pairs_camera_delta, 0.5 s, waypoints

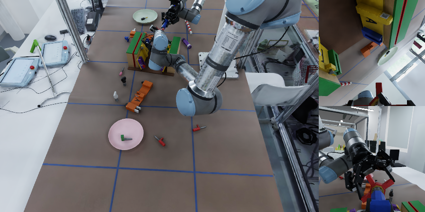R 40 -547 1315, -44 81 -39, -90 -38 22, 26. L 2 -480 1287, -2 -49 87, -76 -55 -33, 83. Camera 1026, 0 -58 -82

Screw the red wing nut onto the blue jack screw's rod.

R: position x=-4 y=+6 z=-2 rotation rx=+0.2 ry=+0.1 rz=+0.1 grip=-26 | L: position x=+1 y=+0 z=+0 rotation rx=+0.1 ry=+0.1 rz=+0.0 grip=-40
